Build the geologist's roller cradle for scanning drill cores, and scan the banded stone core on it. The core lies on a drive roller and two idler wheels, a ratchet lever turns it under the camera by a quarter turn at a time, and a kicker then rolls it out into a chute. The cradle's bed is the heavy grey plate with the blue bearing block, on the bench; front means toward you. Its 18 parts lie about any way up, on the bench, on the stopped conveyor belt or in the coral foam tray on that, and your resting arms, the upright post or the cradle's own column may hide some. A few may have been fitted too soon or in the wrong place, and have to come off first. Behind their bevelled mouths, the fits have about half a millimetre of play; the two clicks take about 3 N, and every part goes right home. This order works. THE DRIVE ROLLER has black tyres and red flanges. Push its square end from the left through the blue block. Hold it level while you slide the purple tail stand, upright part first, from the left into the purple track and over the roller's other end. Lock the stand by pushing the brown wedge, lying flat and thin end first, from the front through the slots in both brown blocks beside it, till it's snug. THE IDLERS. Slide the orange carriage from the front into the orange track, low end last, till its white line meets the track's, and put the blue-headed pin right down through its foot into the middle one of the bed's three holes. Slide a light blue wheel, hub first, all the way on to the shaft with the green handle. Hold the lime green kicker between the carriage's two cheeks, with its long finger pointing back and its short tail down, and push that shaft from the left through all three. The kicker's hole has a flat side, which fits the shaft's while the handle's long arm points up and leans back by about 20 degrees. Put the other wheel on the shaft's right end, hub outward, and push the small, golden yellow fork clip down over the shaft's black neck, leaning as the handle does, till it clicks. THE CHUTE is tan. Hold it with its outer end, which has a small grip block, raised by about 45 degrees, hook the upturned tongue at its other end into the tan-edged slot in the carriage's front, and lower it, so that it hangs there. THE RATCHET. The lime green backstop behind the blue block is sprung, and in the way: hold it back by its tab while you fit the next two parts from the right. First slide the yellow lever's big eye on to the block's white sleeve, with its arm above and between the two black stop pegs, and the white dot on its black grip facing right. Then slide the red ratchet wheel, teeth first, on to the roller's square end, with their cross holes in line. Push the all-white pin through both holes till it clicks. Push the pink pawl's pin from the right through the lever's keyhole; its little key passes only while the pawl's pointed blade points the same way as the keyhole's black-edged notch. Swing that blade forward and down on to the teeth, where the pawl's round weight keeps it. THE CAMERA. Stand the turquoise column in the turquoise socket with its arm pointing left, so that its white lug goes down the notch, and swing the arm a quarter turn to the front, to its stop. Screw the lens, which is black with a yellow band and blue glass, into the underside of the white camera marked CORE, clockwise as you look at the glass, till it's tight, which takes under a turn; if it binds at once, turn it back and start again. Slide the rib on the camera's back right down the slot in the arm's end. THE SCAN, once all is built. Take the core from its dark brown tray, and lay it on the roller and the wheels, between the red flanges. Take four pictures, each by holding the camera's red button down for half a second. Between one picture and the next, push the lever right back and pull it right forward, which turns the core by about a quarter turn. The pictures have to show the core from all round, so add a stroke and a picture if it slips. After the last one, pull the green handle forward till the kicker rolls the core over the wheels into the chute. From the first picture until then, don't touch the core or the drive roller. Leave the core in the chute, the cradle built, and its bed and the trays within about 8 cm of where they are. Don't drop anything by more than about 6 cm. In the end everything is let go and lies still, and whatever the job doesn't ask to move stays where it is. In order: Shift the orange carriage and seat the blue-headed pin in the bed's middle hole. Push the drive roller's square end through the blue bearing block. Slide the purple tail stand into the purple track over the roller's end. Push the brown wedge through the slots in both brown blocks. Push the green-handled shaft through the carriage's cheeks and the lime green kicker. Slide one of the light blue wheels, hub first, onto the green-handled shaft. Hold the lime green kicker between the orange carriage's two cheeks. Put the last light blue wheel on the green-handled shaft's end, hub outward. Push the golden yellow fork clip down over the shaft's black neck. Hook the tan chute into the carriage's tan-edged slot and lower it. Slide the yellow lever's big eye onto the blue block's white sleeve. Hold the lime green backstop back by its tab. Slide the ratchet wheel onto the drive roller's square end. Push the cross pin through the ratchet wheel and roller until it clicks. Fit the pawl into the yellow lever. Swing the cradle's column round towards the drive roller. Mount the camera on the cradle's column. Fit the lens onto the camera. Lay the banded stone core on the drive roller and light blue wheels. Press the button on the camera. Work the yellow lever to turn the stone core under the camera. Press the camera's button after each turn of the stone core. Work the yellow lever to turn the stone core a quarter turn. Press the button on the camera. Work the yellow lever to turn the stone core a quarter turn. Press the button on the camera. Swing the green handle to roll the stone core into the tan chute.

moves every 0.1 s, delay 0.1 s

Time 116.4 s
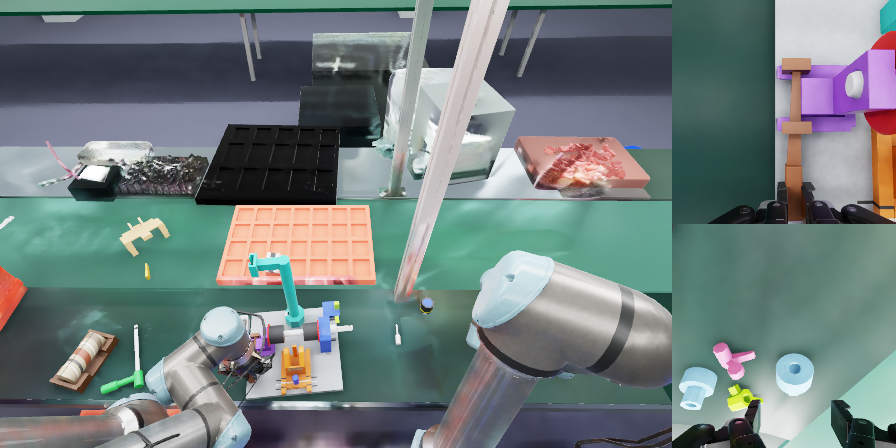C547 R645727384567571522469500595061 L446738339501600505600499510014

hold
hold
L500501500500500500514
L500501500500500500512
L500501500500500500512
L500500500500500500512
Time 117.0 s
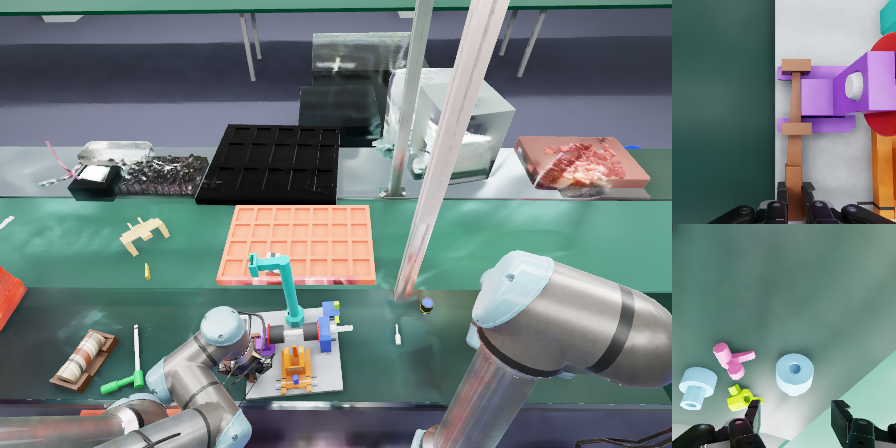C547 R645727384567571522469500595061 L446738339501600505600499510023

L499501500500500500505
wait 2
L500500495
L500500491499500500500
L501499487498500500500
L501499485497500501500
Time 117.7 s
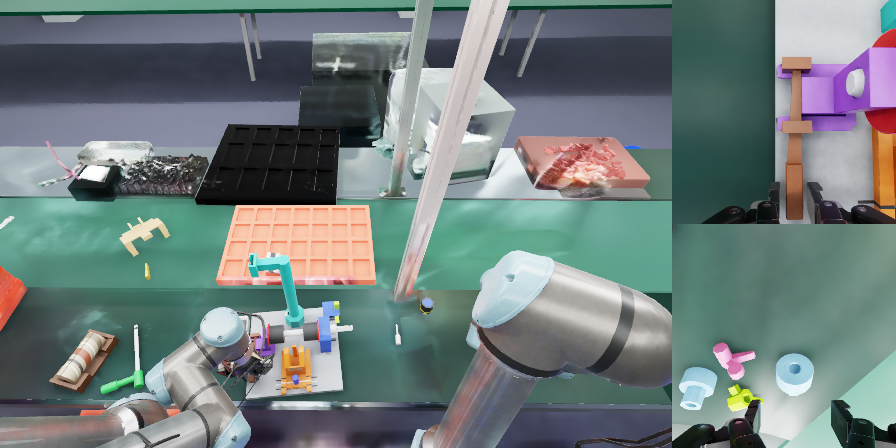C547 R645727384567571522469500595061 L446738337501600505600499510026

L501499483496500501500
L501499483496500501500
L501499487
L501499487
L501499488498500500500
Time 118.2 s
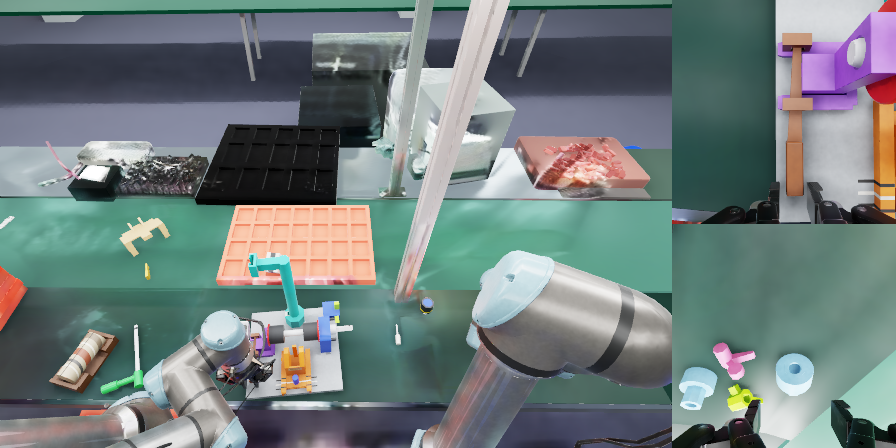C547 R645727384567571522469500595061 L446738333500600501600500510026

L501499489
L501499492498500500475
L501500495499500500475
L501500497499500500475
hold
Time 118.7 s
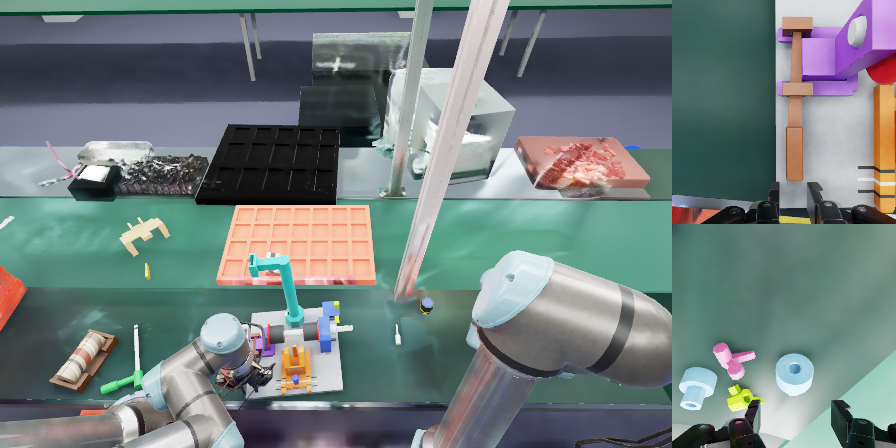C547 R645727384567571522469500595061 L447738331500600500600500510012

L500500499500500500489
hold
hold
hold
hold
